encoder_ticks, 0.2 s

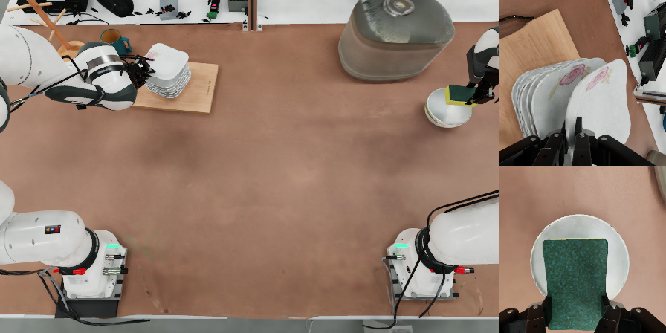R joints -2 14 -22 -125 7 137 -110, 511 -750 142, 0 0 -100, 99 -16 0, 54. L joints 5 18 -21 -124 -120 169 53, 623 379 141, 61 -41 -68, 52 -44 73, 10. Camera -92 7 1032, 36 1 -93, 0 -100 -1
2024,2204,1794,628,2130,3605,801,54,2110,2257,1811,632,681,3968,2656,10

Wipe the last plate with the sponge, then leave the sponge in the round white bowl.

2024,2204,1794,628,2130,3605,801,13,2108,2284,1819,646,676,3952,2674,0
